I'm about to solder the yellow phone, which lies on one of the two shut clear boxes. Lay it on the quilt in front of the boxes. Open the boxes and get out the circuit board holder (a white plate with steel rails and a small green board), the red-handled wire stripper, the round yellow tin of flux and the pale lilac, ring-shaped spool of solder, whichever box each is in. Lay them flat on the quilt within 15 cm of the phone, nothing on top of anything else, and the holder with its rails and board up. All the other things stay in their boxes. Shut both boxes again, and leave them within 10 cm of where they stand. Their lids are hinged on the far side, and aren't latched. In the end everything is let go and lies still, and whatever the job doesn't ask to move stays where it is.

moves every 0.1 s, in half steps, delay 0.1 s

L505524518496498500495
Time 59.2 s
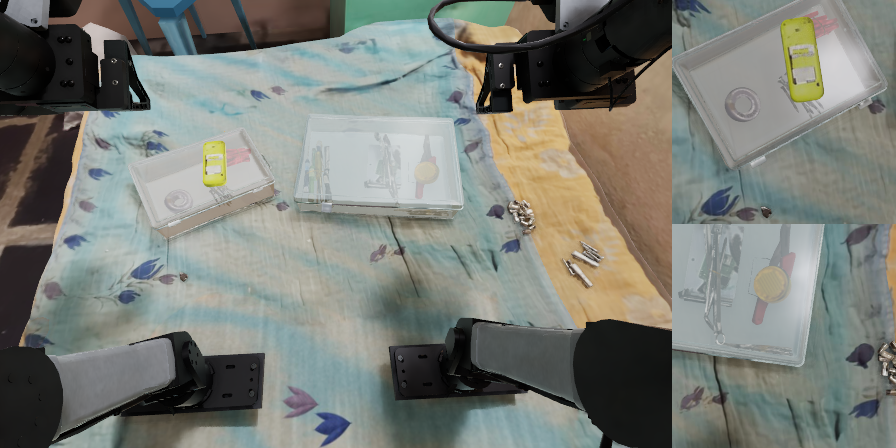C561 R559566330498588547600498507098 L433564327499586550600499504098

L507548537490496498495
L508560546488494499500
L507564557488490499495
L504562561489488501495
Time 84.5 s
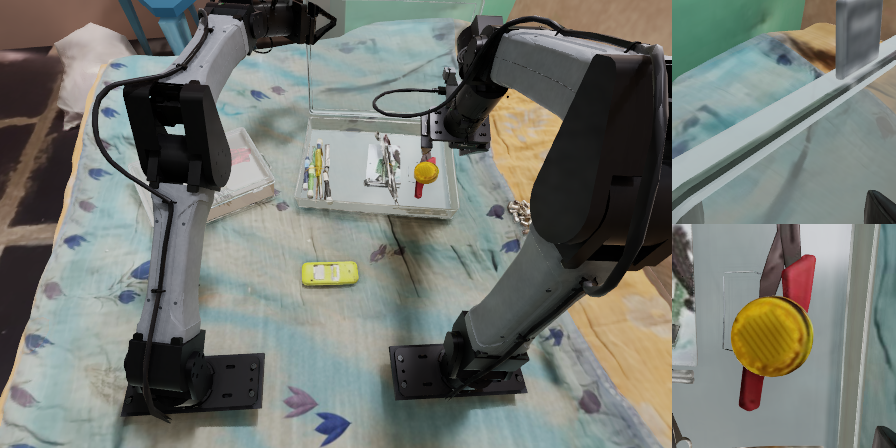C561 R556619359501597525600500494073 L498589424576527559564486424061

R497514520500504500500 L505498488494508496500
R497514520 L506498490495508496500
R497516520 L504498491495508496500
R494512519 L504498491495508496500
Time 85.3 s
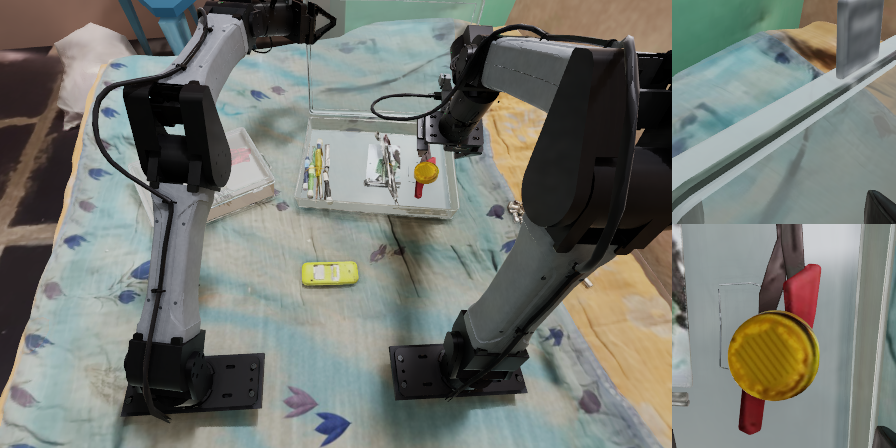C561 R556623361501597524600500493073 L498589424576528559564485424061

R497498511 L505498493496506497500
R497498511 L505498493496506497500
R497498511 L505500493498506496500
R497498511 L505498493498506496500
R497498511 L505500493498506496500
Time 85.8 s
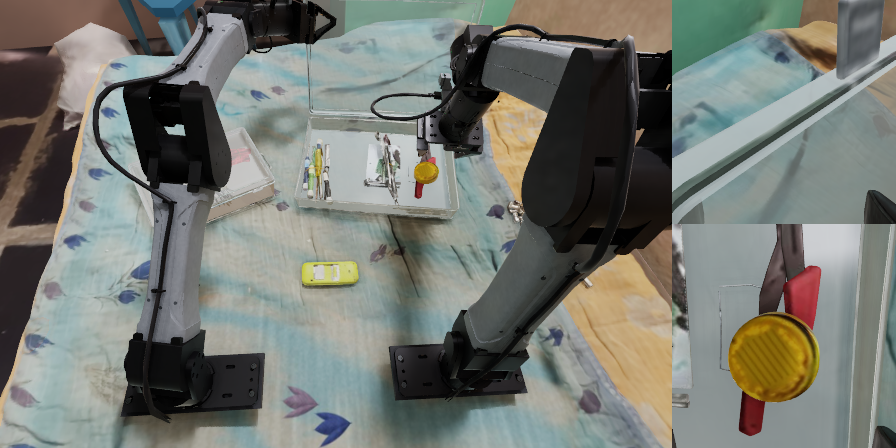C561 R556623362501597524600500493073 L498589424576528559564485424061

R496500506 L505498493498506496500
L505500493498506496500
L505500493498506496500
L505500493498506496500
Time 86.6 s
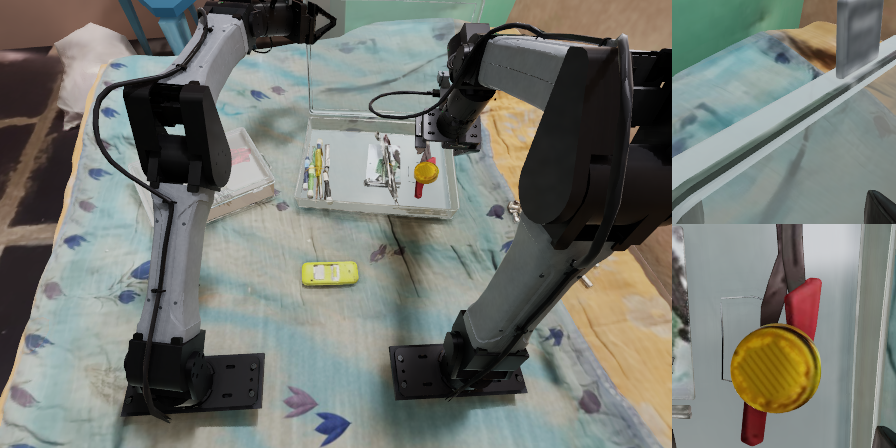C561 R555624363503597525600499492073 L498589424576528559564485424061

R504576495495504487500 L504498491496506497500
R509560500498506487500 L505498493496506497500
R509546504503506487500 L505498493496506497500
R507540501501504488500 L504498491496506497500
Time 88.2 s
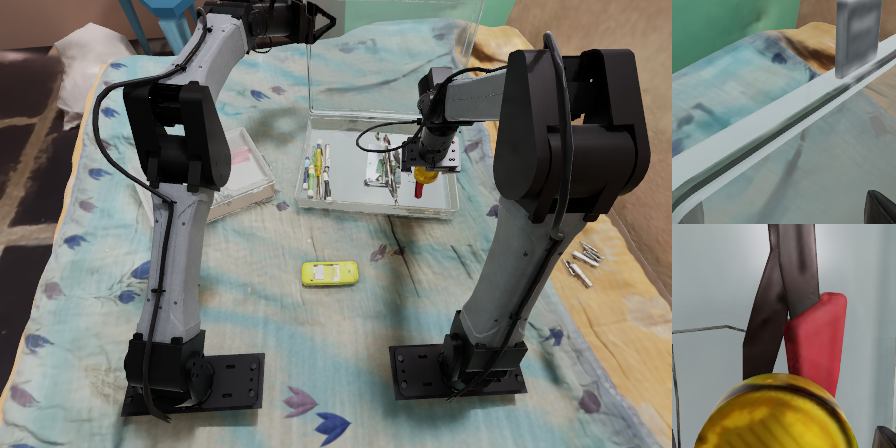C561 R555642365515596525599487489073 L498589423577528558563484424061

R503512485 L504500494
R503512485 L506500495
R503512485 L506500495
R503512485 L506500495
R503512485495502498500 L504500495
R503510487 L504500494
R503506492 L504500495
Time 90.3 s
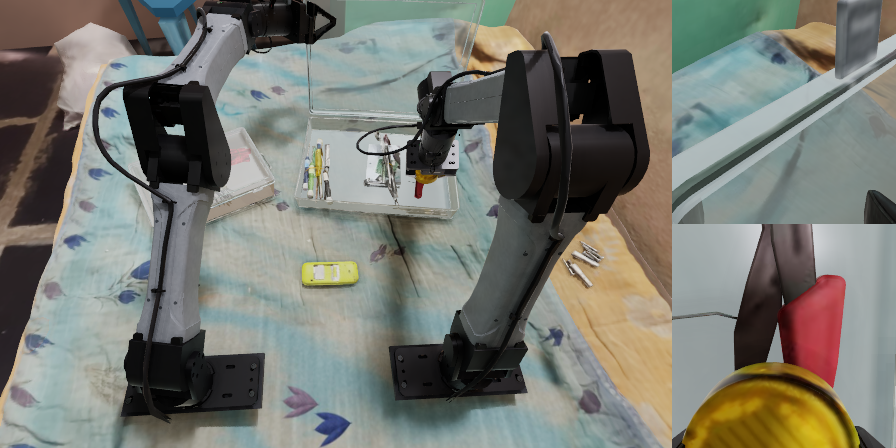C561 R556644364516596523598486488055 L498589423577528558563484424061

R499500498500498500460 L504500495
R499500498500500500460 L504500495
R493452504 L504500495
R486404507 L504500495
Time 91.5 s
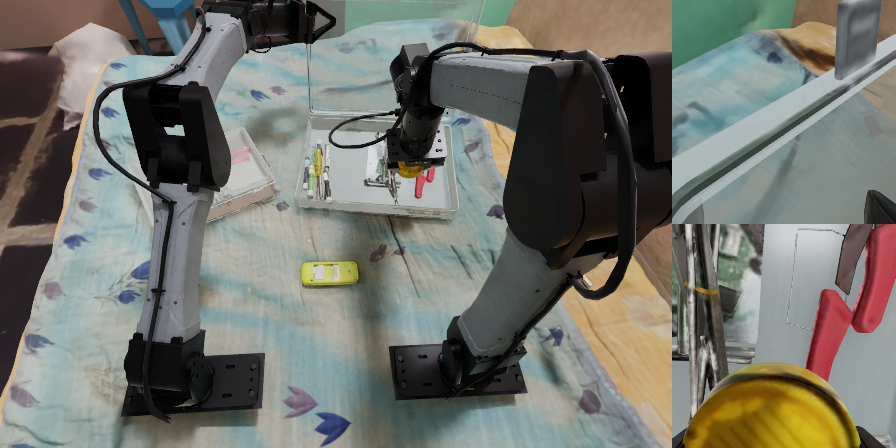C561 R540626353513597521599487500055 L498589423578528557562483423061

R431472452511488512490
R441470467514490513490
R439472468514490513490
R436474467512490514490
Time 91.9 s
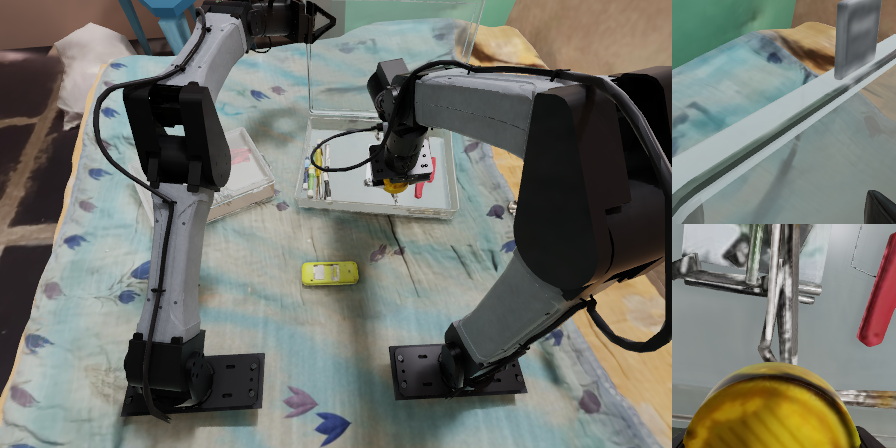C561 R532626344510597521599489507055 L498589423578528557562483423061

R426476457512488514490
R439474468512490514490
R442480469513492516490
R437486469513492516490
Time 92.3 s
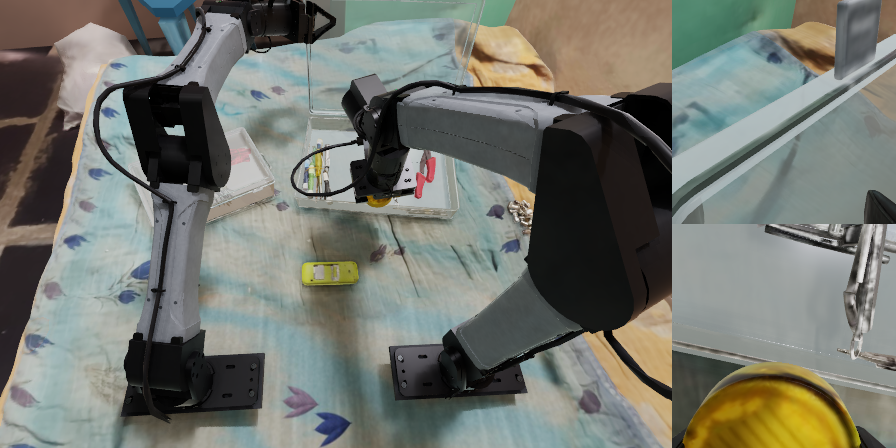C561 R523626336506597522599491514055 L498589423578528557562483423061

R426494457511488517490
R438490471510490515490
R452508484511496517490
R458530492512498514490
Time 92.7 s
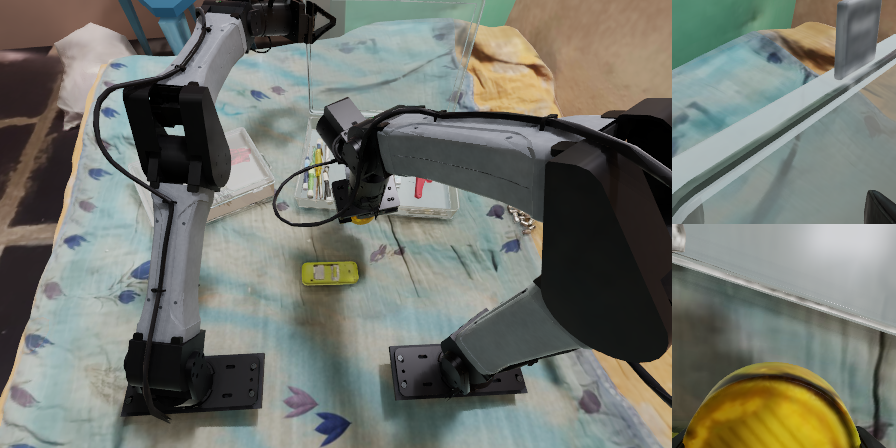C561 R514629328502597523598493521055 L498589423578528557562483423061

R458550488510498515490
R458534497512496514490
R466536513511500512490
R472534521511502512490
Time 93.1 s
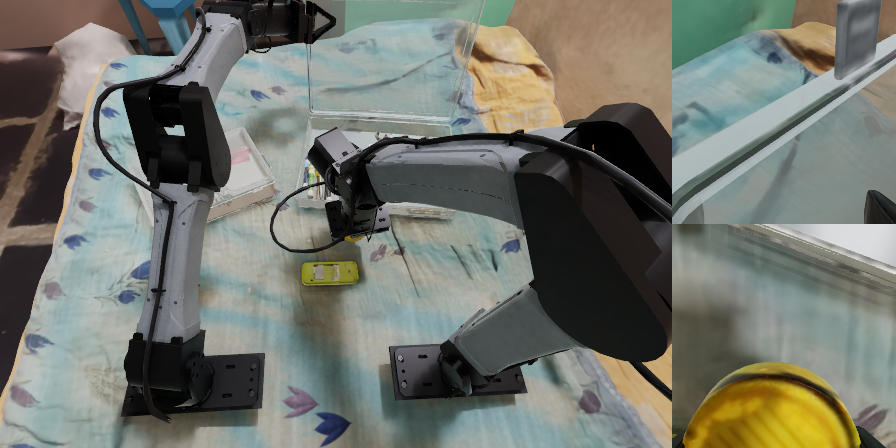C561 R511638324500597523597495522055 L498589423578528557562483423061

R476538519510502511490
R480534513507500510490
R479524515510500511490
R478516518510500511490
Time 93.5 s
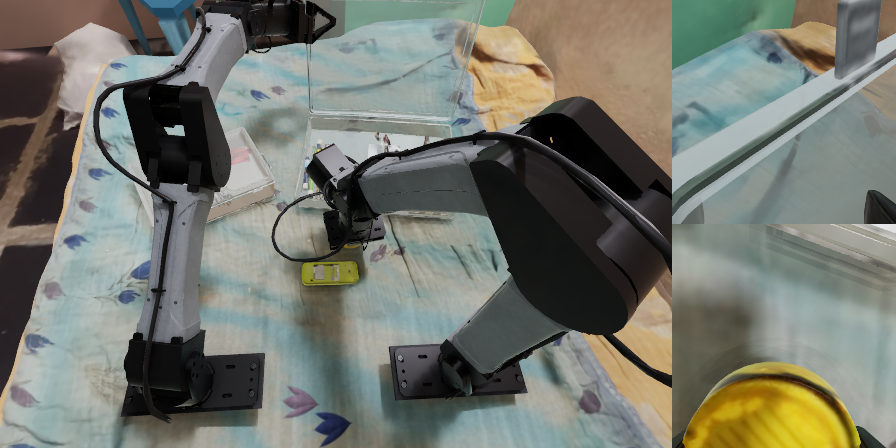C561 R510645324500597523598495522055 L498589423578528556562483423061

R480512517509500509490
R480510514507498510490
R484504513506498508490
R486504512506498508490
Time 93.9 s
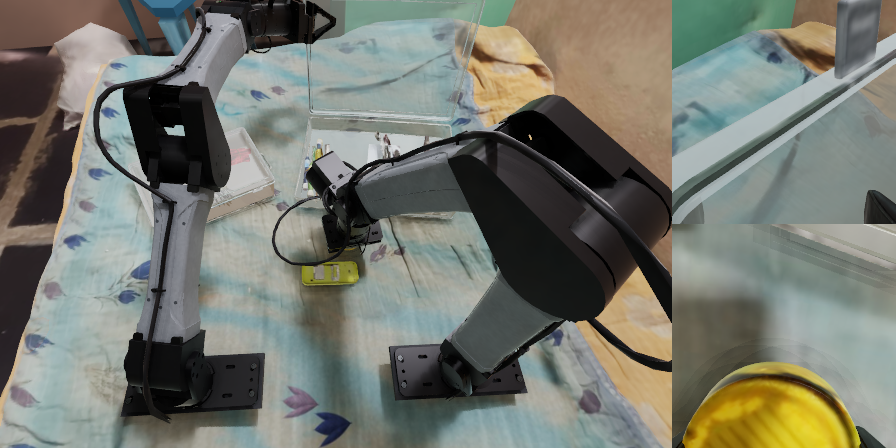C561 R510649324498597525598496521055 L498589423578528556562483423061

R486506512505498506490
R487510509505498506490
R486506507505498506490
R487500509505498506490
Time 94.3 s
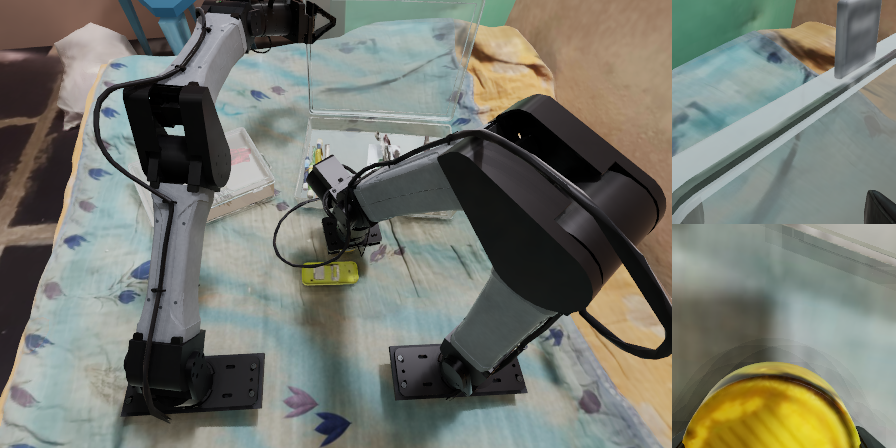C561 R509651324498597525598496521055 L498589423578528556562483423061

R486494512505500506490
R488492511505500506490
R488492511505500506490
R488492511505500506490
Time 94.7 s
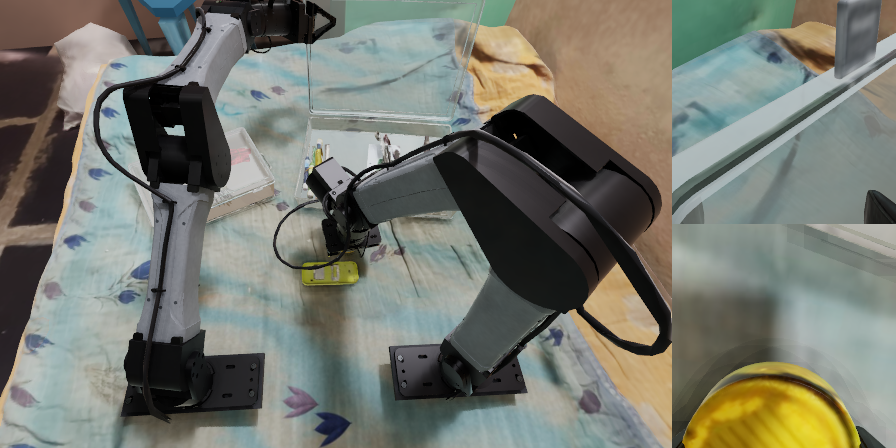C561 R509651324498597526598497521055 L498589423578528556562483423061

R488492511505500506490
R489492510505498506490
R489492510505498504490
R489492510505498504490
R489492510505498504490
R489492510505498504490
R489492510505498504490
R489492510505498504490
R489492510505498504516
R490494507503498505516
R492494506502500504515
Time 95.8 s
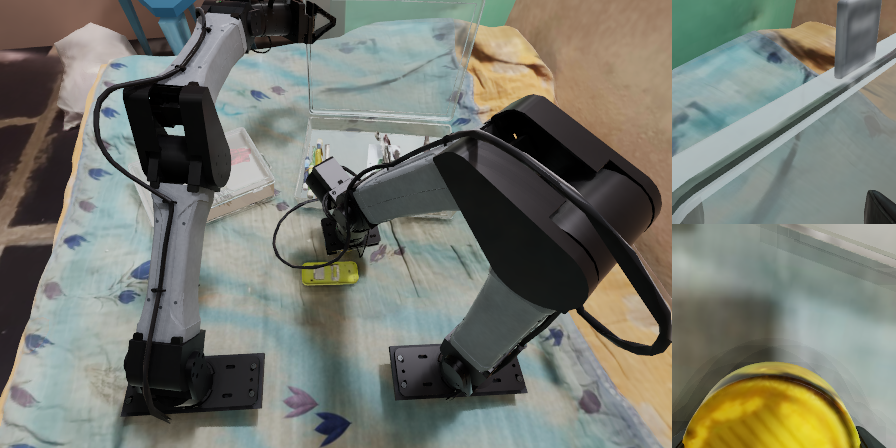C561 R509651325497596527598497521062 L498589423578528556562483423061

R493494504
R495494503
R495494503
R495452503
R495408503
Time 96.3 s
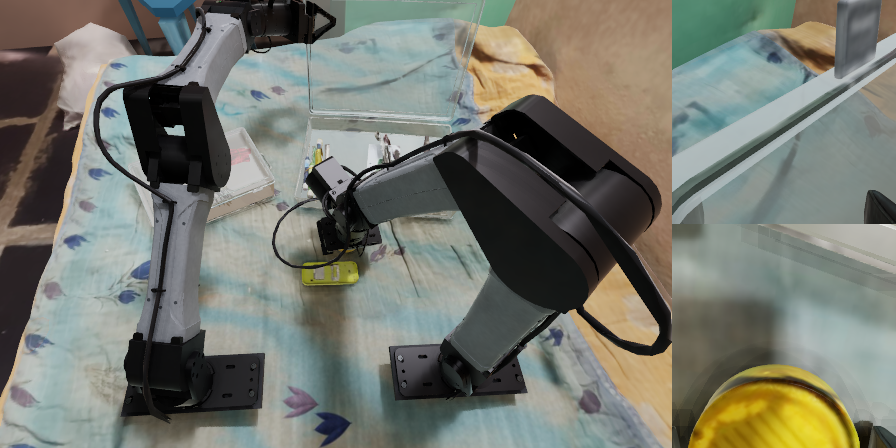C561 R508651325497596527598497521070 L498589423578528556562483423061

R497368504
R501350502
R536374509497506499500
R569404516493514495500
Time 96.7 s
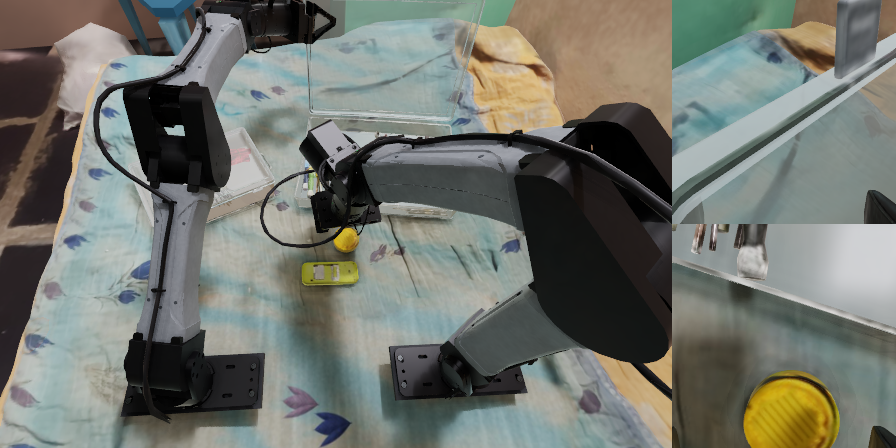C561 R505632329492594532598501521070 L498589423578528556562483423061

R592446527492518493500
R592472534495518494500
R579484536498514496500
R571484542502514499496
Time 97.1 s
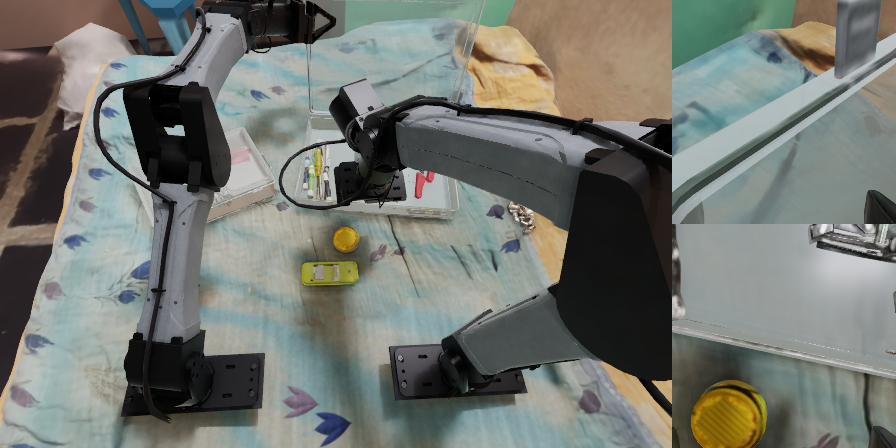C561 R518624335499595531600498509070 L498589423578528556562483423061

R568484550504514500500
R566486554505514502500
R566492559505512502500
R564492564507512501500
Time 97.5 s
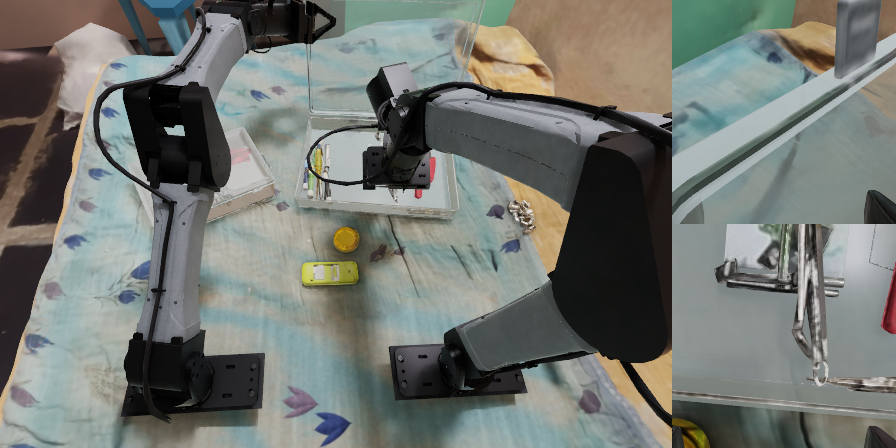C561 R530623342503594533600497498067 L498589423578528556562483423061

R560490566510512502500
R561488567510514502500
R563488567511514503500
R560488566510514502500
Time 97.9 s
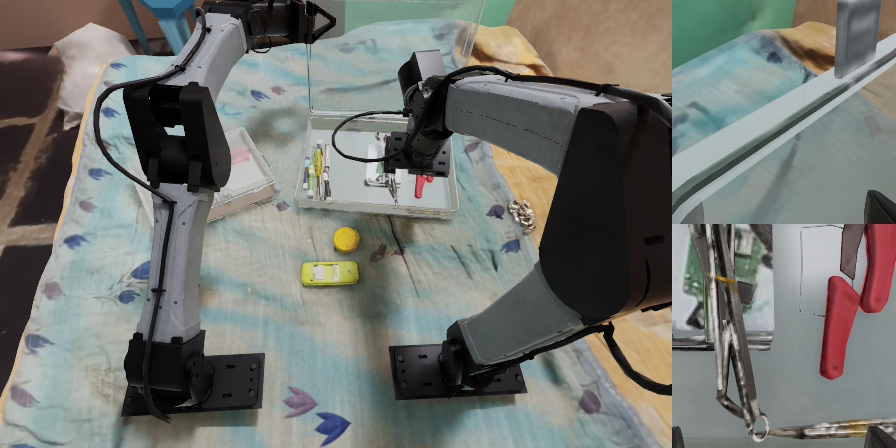C561 R541623351507594534599497488067 L498589423578528556562483423061

R542490548508508503500
R533490542508506503494
R530490536508506503494
R531490538505506502500
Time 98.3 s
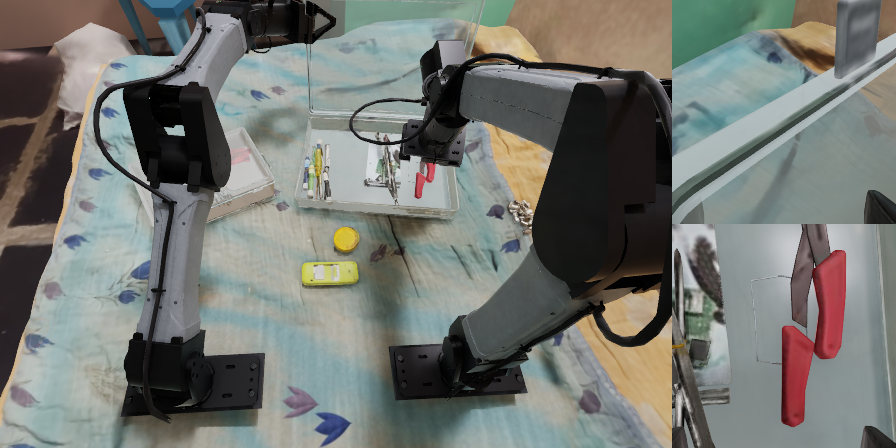C561 R548622358509593536598498481063 L498589423578528556562483423061

R530490536505506502500
R524490530505504502500
R521492523
R518492522505502502500
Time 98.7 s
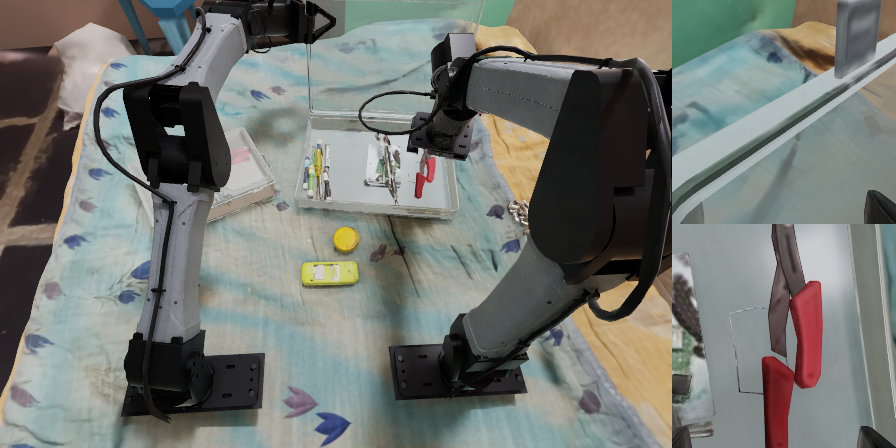C561 R552622362510592537597498477061 L498589423578528556562483423061

R519492524
R517492525505502502500
R517492525
R513492520
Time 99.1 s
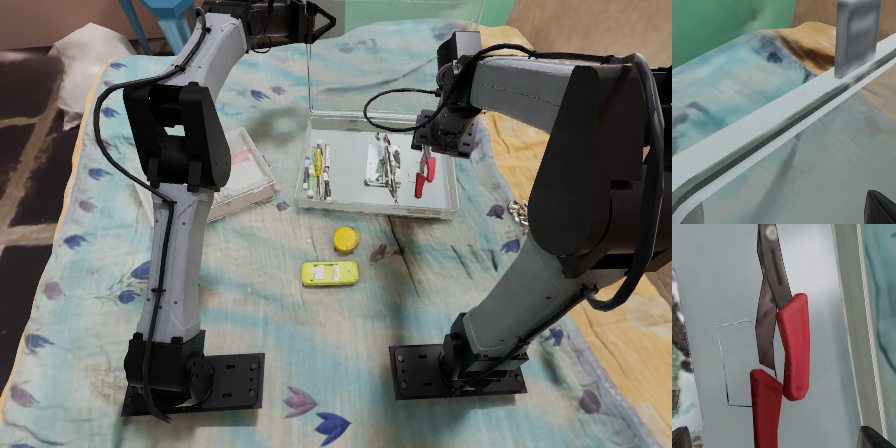C561 R555622363511592538597498476061 L498589423578528556562483423061

R508492516
R506492512
R504492512
R504492512
R504492512
R504492512
R504492512
R505492511
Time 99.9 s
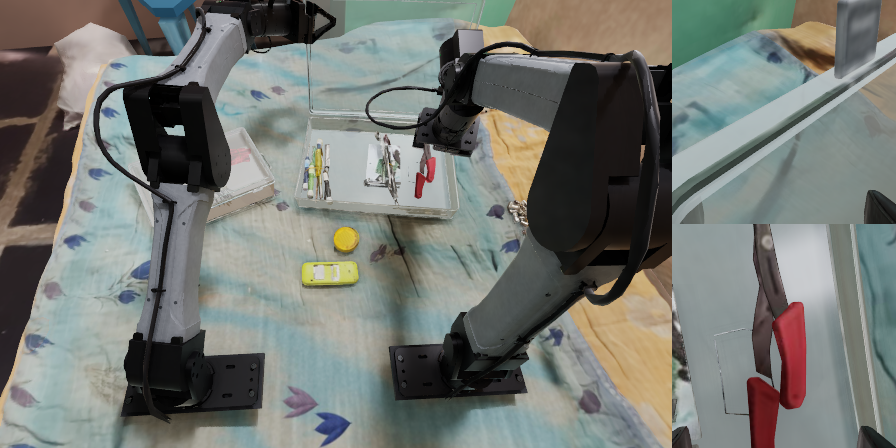C561 R555622364511592538597498475061 L498589423578528556562483423061

R504496507
R502498504
hold
hold
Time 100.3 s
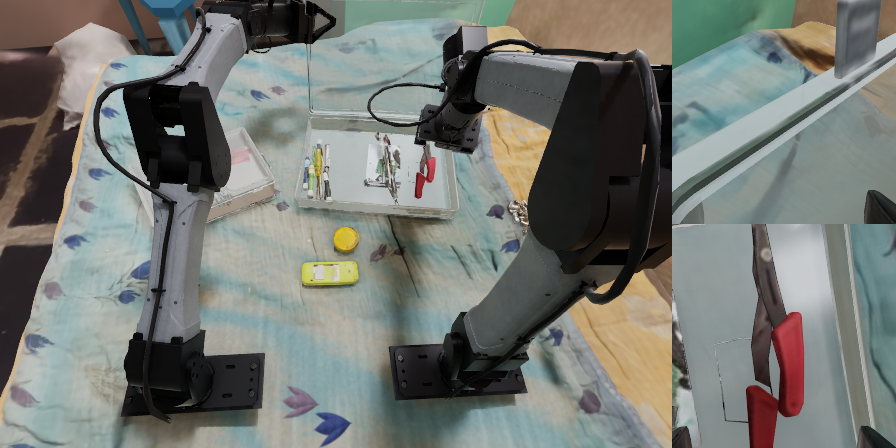C561 R556621365511591539597499476061 L498589423578528556562483423061

R503530505
R504560512
R505586515
R505576504
R505566506
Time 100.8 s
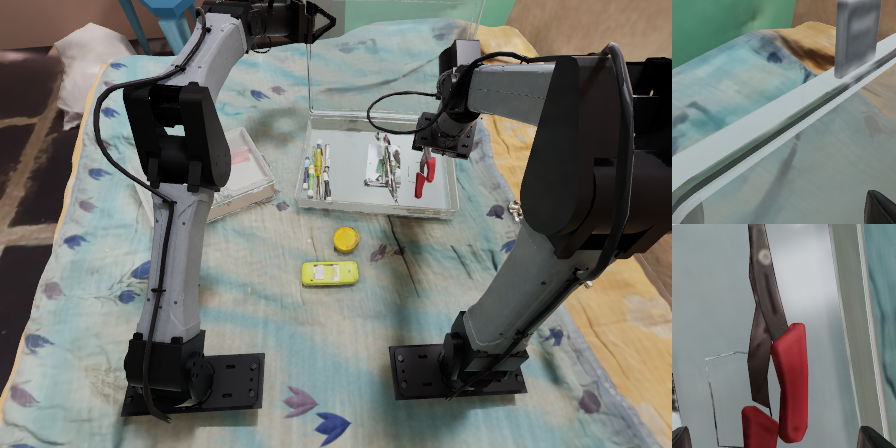C561 R557629367511592539597499475061 L498589423578528556562483423061

R503550510
R503552510503498501500
R504554503
R504546498
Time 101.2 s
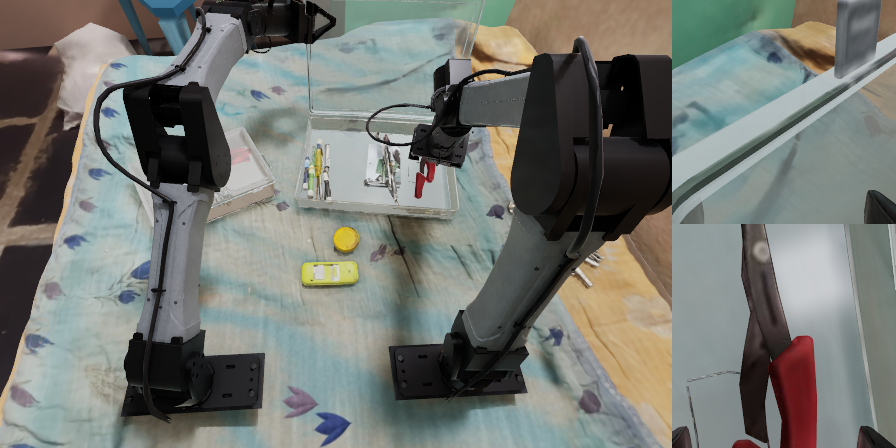C561 R557637370511591539597499476061 L498589423578528556562483423061

R504538498
R501532497
R502530495
R500532491
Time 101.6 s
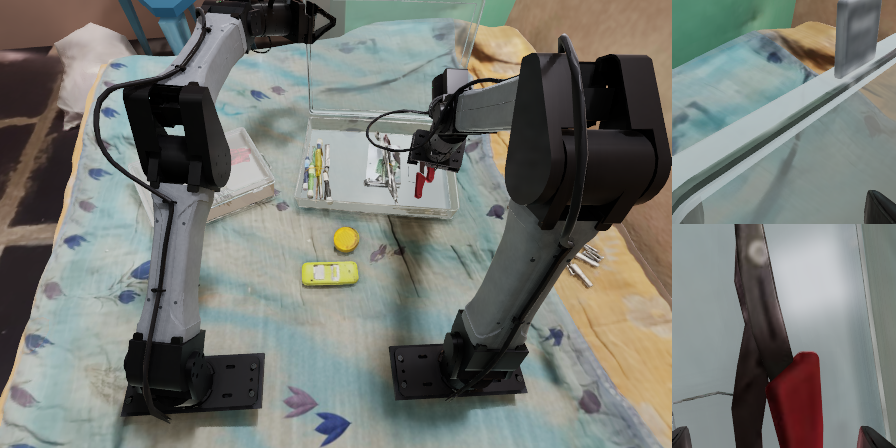C561 R557641371511591540597499476061 L498589423578528556562483423061

R501532488
R501534488
R501528488
R500520487
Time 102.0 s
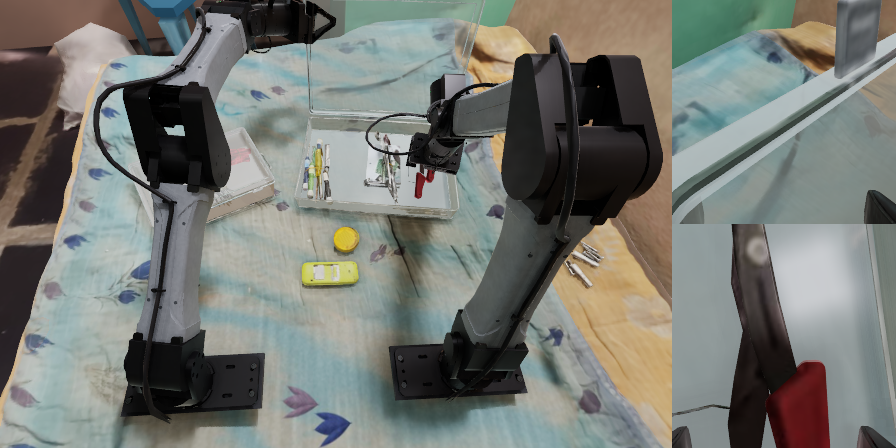C561 R558644372510591541597499476061 L498589423578528556562483423061

R502516486
R502514486
R501514484
R501514484
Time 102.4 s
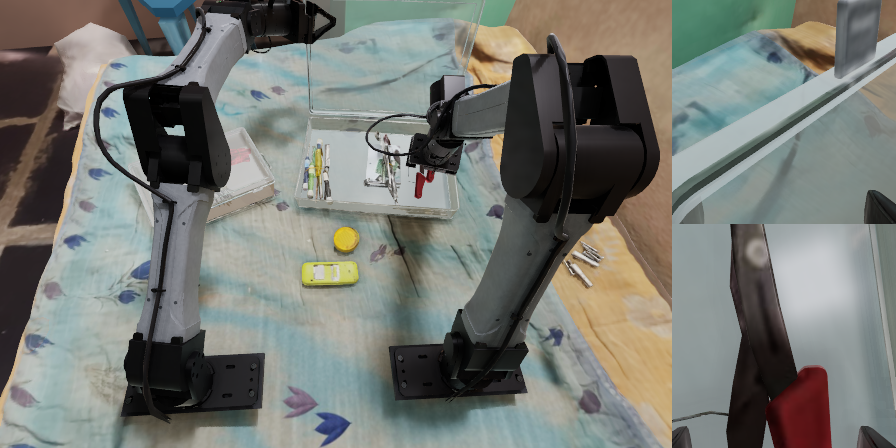C561 R558644372510591541597499476061 L498589423578528556562483423061

R501514484
R501516484
R501514484
R501516484
R500514482
R500516482
R500516482
R501514484496498500460
R501514484496498500460
R501514484496500500460
R498514483496500500470
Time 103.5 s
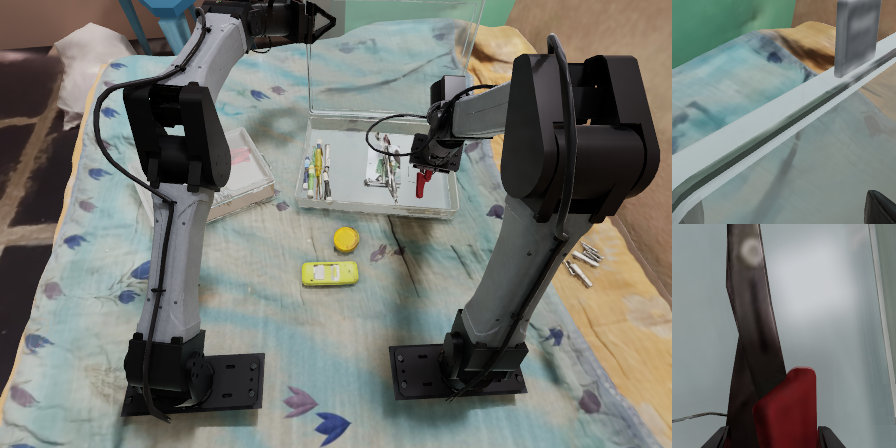C561 R558645372510591541597499477031 L498589423578528556562483423061

R498514483496500500470
R500514482496500500470
R498468479
R497422472
R484388456496492500490
R475360452500484500490
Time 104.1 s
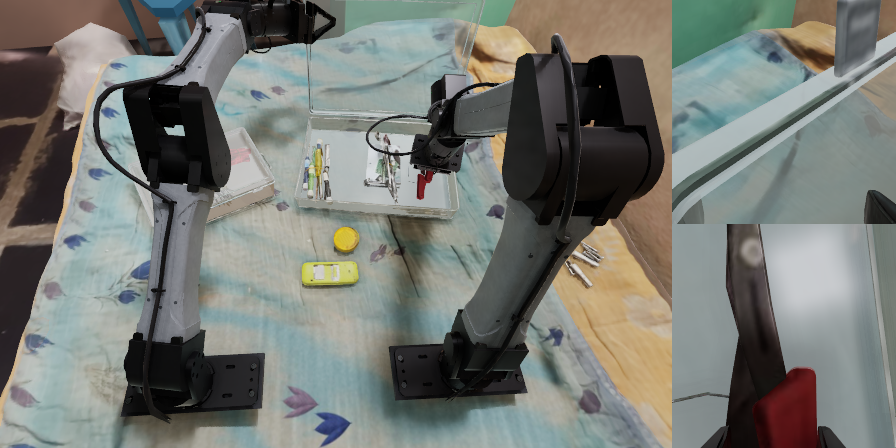C561 R558642370510592539597499477031 L498589423578528556562483423061

R459390442504470500490
R447438426500458500490
R434484410496448500490
R430508403491444500490
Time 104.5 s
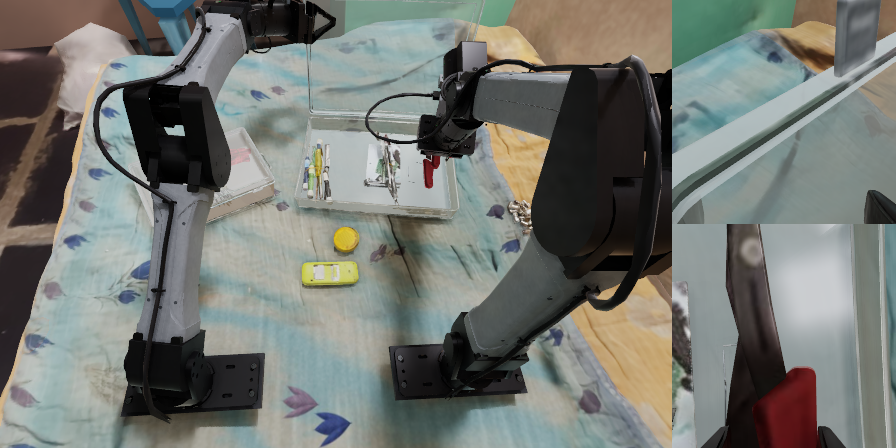C561 R554625364505590544599499489031 L498589423578528556562483423061

R432502411496444500490
R431490421502442499490
R431486423504442500490
R431490421504442500490
